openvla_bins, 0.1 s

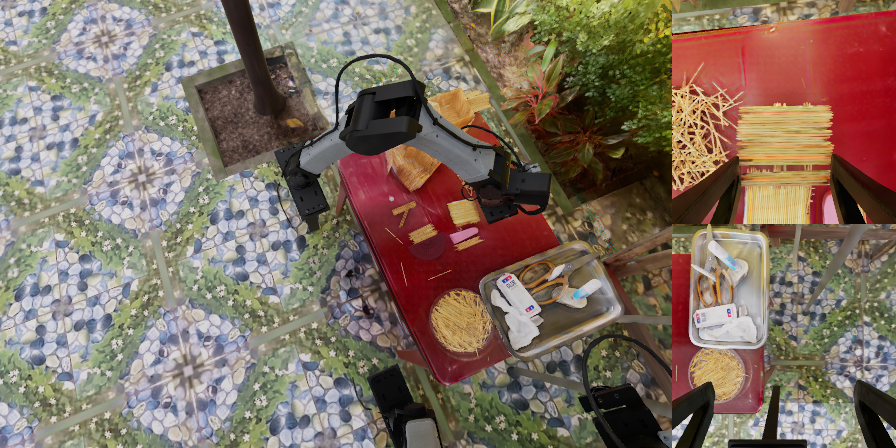R 419 296 510, 40 6 91, 40 89 -24, 98. L 392 -55 856, 43 11 90, 29 92 -25, 62. Camera 876, 0 -25 -97

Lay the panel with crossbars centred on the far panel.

128 128 128 128 128 128 255 128 128 128 128 128 128 152
